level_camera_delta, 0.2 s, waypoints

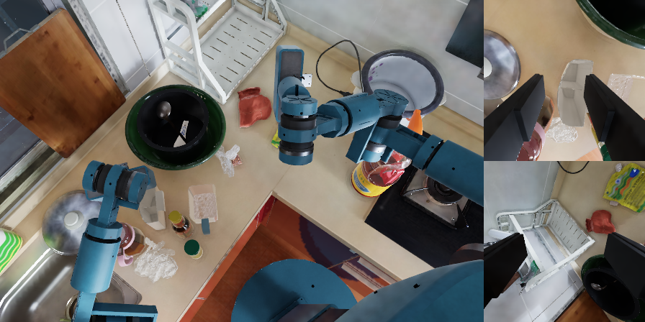R 95 672 499, 2 70 72, -2 72 -70, 72. L -289 879 286, -7 97 24, 96 0 27, 36. Camera 1074, 0 92 38, 100 0 0

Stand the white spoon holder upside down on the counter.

R500500500 L498494467492510498500
